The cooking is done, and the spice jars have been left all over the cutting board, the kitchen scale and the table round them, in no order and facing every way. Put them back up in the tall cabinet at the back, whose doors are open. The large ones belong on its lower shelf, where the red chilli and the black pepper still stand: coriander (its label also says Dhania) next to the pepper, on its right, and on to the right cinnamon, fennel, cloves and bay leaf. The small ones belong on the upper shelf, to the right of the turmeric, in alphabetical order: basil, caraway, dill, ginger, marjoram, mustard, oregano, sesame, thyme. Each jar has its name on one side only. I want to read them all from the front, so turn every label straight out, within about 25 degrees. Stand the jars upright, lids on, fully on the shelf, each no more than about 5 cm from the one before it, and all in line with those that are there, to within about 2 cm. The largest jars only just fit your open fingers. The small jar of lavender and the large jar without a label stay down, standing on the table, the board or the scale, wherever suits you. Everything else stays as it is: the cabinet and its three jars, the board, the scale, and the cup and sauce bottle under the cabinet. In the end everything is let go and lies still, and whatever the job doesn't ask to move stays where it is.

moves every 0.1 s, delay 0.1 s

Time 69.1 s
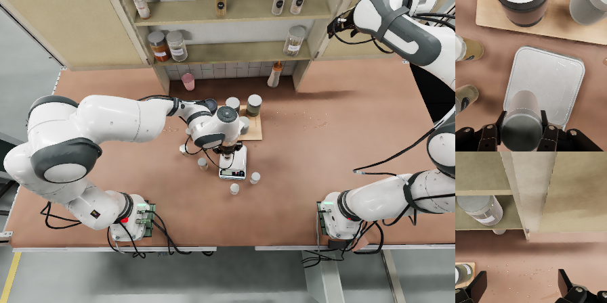C569 R616647430499593536600500503084e636594289 L499731336500600499599500514044e405602299

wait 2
L501507499
L503515499
L503520499
L503524500
L504523501
L504521502
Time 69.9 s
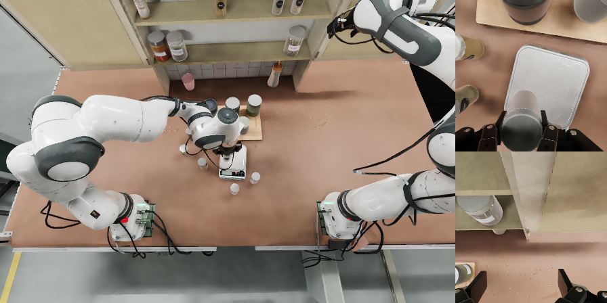C569 R616647430499593536600500503084e636594289 L499734336499600499599501514044e406603300

L505517502
L505514502
L505510502
L505508502
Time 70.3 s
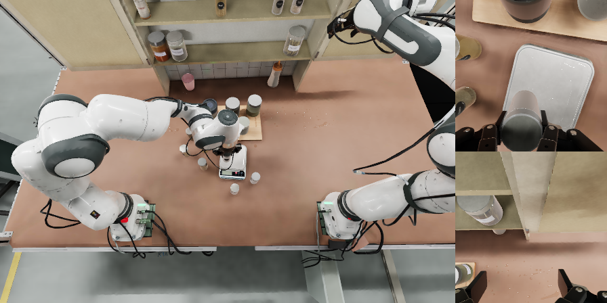C569 R616647430499593536600500503084e636594289 L498737336499600498599502514044e407604302

L505507502502501498521
L505507502502501498521
L505507501502500498521
L503506500501500499515
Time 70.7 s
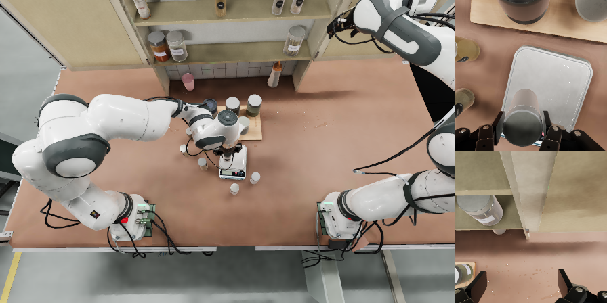C569 R616647430499593536600500503084e636594289 L499738336499600499599501514056e408604302

L500495498
L497482498
L497464498502500500500
L496447497504500501500
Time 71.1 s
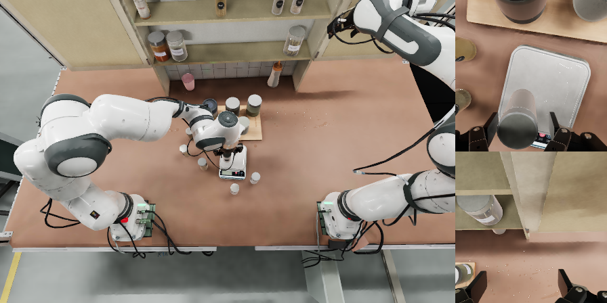C569 R616647430499593536600500503084e636594289 L500738337500600500599500514065e408604302

L495447490516501503500
L494454483527501505500
L493470474537502506500
L491485466542503507500
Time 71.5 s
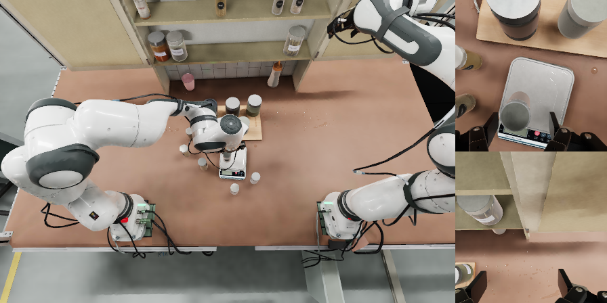C569 R616647430499593536600500503084e636594289 L502726337499598519599499513065e405601295

L489496465543503507500
L490501470544502506500
L492502478540502505500
L496505483537502504500
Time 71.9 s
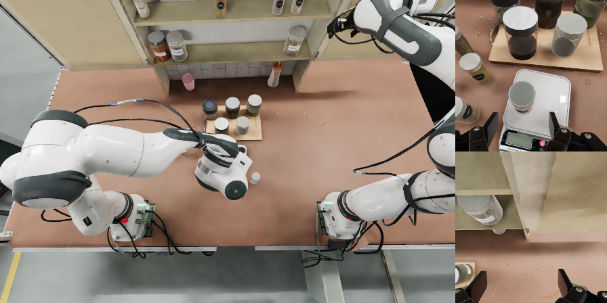C569 R616647430499593536600500503084e636594289 L501725325496579561600499508065e409600286

L498506491527501504500
L499506497519500503500
L501502503510498502500
L502497508505498501500
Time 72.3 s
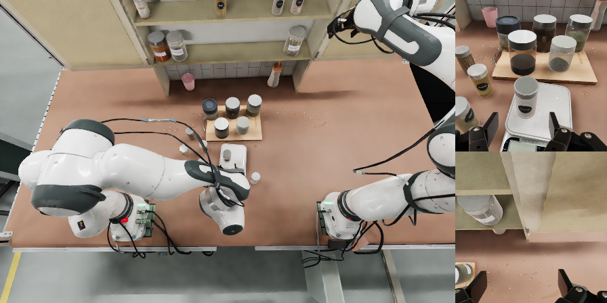C569 R616647430499593536600500503084e636594289 L500728320497558581600499505065e418604283

L502493509503498501500
L500491508502498501500
L499492506502498501500
L498493505502499502500
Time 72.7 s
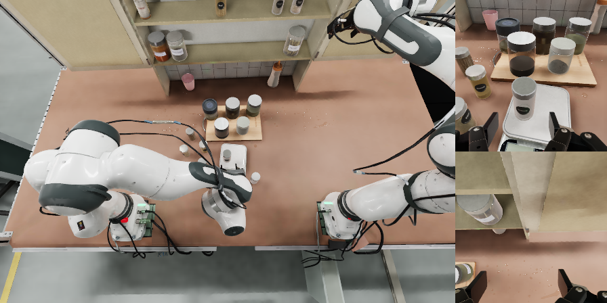C569 R616647430499594535600500503084e636594289 L501728320496557582600499506065e420606283

L498495504
L499497502
hold
hold
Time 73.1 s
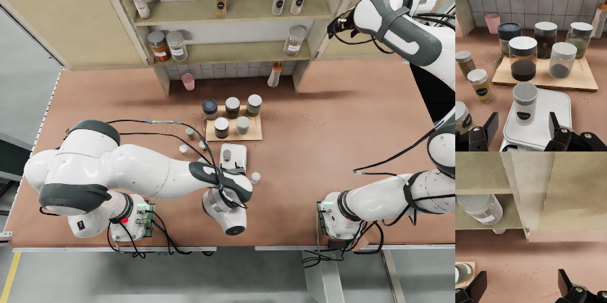C569 R616647430499594535600500503084e636594288 L500727322495555583600499507065e420606283

hold
hold
hold
hold
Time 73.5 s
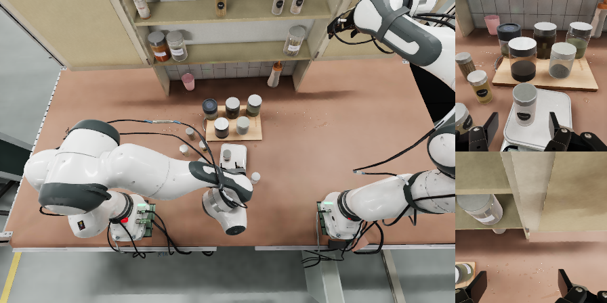C569 R616647430499594535600500503084e636594288 L500726322495555583600500506065e420606284

hold
L499508503
L498514507
L498526516
L498535525
L498542533
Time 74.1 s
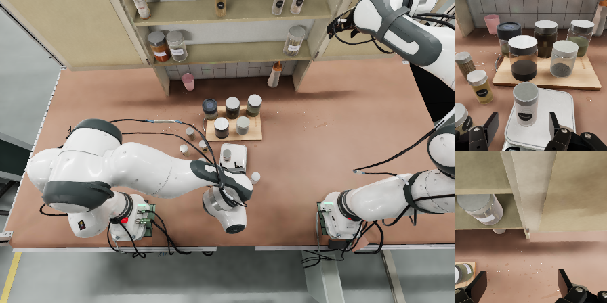C569 R616647430499594535600500503084e636594288 L500729324494555583600502506065e421607285

L500546537
L502541535499499497500
L503534530499499497500
L505525522499499497500
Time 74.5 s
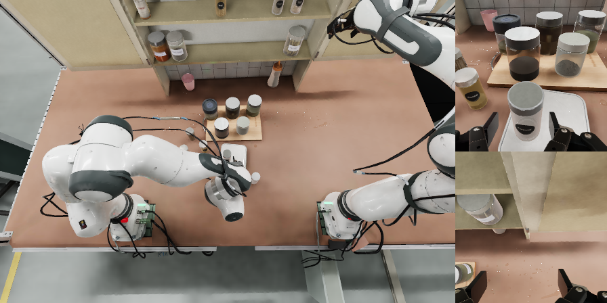C569 R616647430499594535600500503084e636594288 L498740335493554584600503507065e426612291

L506517515499500496500
L506511508499501496460
L505507504499501496460
L504504501500501496460
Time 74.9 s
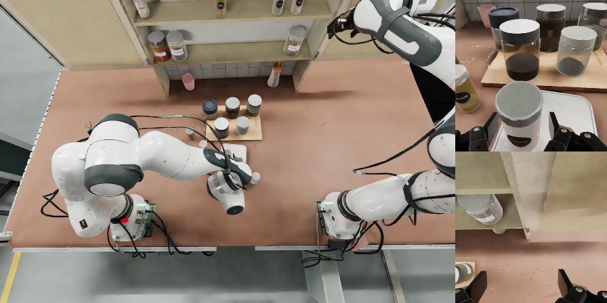C569 R616647430499594535600500503084e636594288 L499745339492555583600503507057e429616294

L503503501500501496472
L503503501500500497478
L502503501500500497478
L500492500499500497478
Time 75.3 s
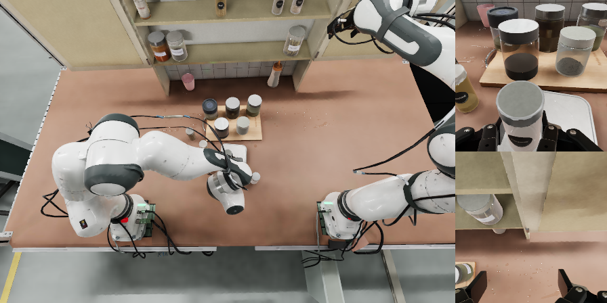C569 R616647430499594535600500503084e636594288 L499745340493555583600502507043e429616294

L497481498
L493466499
L488451501
L480438514
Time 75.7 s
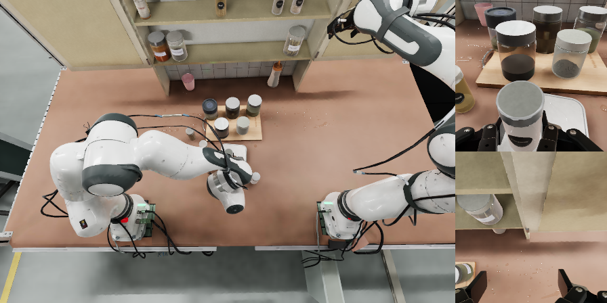C569 R616647430499594535600500503084e636594288 L501743340495555583600499507043e427614294

L473432525
L467426539
L462425548
L459424551499499503490
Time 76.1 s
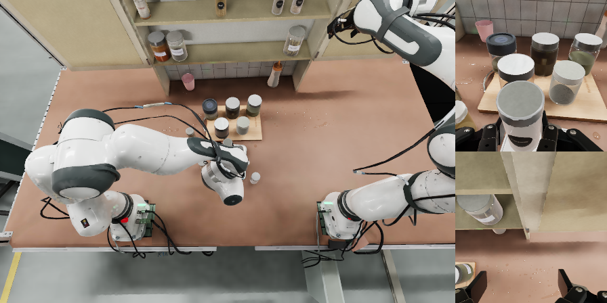C569 R616647430499593536600500503084e636594288 L499725349496554584600498506043e416606291

L458425550
L458426548
L460428546
L460429545
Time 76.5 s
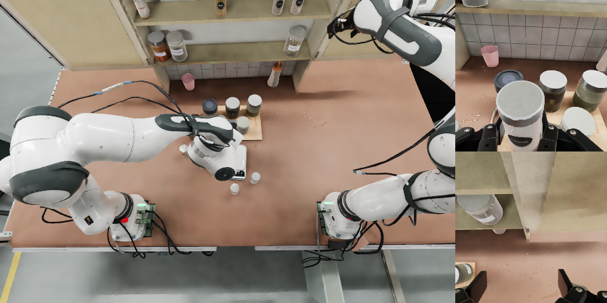C569 R616647430499593536600500503084e636594288 L492704368495554584600499506043e402598287

L461430545
L463431545498499501490
L465431546498498501490
L469430548498497500490
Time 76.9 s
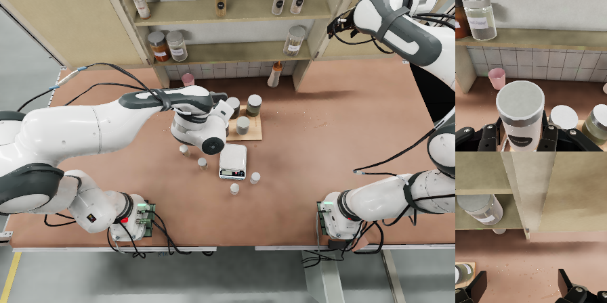C569 R616647430499593536600500503084e636594288 L482684385494554584600500507043e392594283

L472430550498497500490
L474431551497497500490
L475432551497497500490
L476432552497497500490
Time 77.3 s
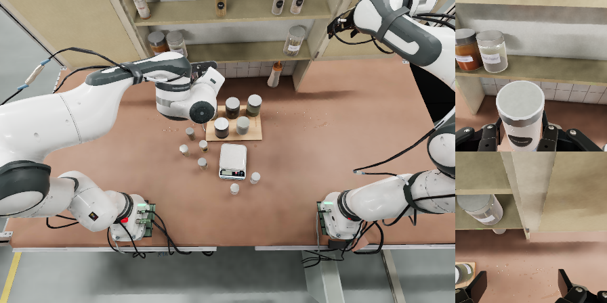C569 R616647430499593536600500503084e636594288 L474666400492554584599500510043e387593281

L477432552498497500490
L478433553498497500490
L480435554497497500490
L484443551497498500490
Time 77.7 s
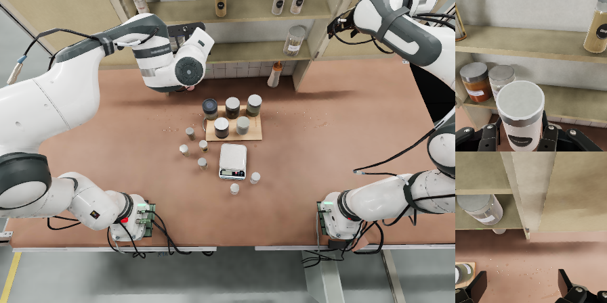C569 R616647430499593536600500503084e636594288 L464642419488553584599499514043e386593283

L487451548497498500490
L492466536496499501490
L497477526496499501490
L501489514496500501490
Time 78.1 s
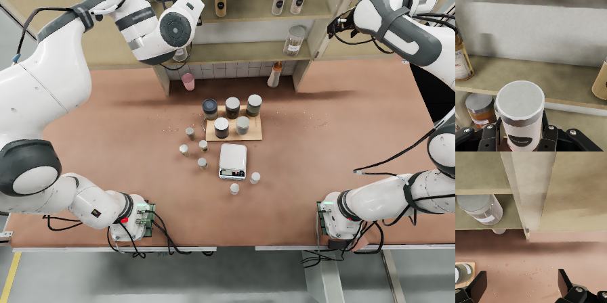C569 R616647430499593536600500503084e636594288 L459627432487553584599499516043e387594288

L503496506496500500490
L503499500496500500490
L502500498496500500490
L501499497496500500490
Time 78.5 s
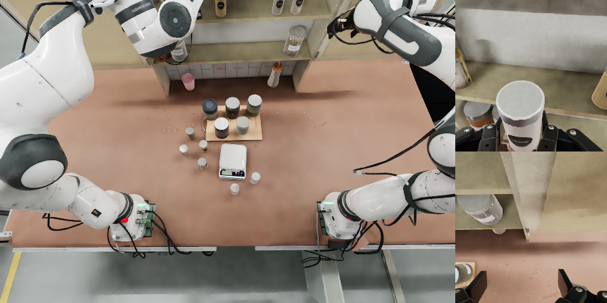C569 R616647430499593536600500503084e636594288 L459625435487553584599499516043e389595291

L501499497496500500490
L501499498
L502500499
L502501499
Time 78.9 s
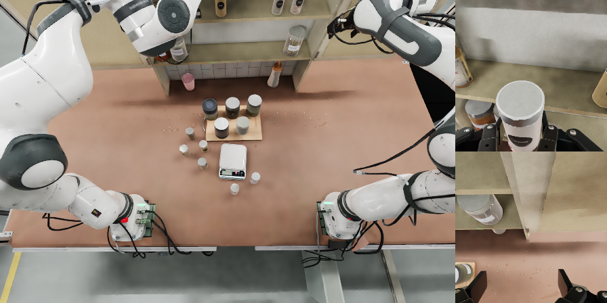C569 R616647430499593536600500503084e636594288 L459624435487555582599500516043e389595291

L503502499
L502501499
hold
hold
